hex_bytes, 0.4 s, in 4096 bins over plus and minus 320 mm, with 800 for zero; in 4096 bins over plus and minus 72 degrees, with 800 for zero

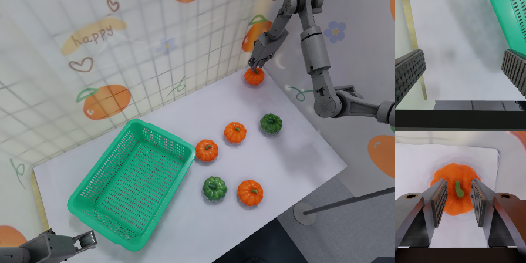R 246 689 651, -1 97 25, 87 -12 48, 27. L -305 632 -24, -1 100 0, 86 0 50, 81. Camera 775, 0 89 45, 100 0 0

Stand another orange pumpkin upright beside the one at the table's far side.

81480B7767FF7FB7FFA4A800800800800800800000
